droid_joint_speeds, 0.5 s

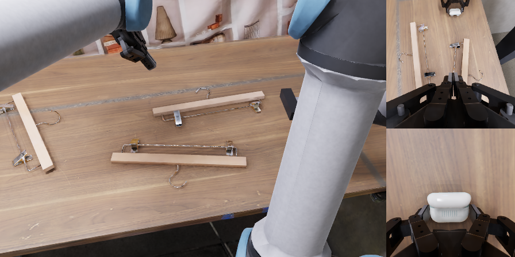R joints -212 -72 125 -143 -90 -116, 462 -386 20, 0 0 -100, 99 -12 0, 63. L joints -206 -79 95 -116 -118 70, 540 8 288, -7 -50 -86, -99 15 0, 1. Camera -114 43 726, 69 -14 -71, -20 -98 0

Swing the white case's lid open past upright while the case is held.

[0.01, -0.19, -0.06, 0.24, -0.01, 0.01, 0.12, 0.00, 0.00, 0.00, 0.00, 0.00, 0.00, 0.99]
